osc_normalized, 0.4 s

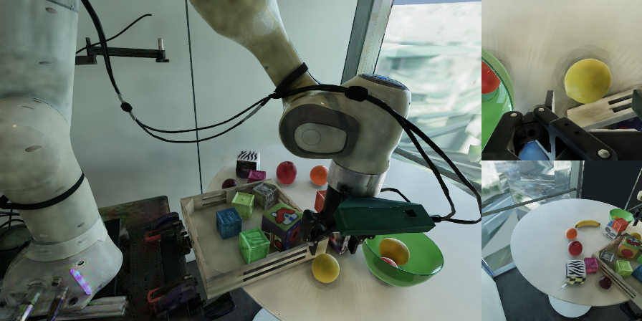R 498 -205 82, 0 0 -100, -95 30 0, 80. Camera 188 -454 480, 33 82 -48, 93 -36 2

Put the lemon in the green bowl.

[0.003, -0.004, -0.239, -0.002, -0.008, -0.079, -0.83]
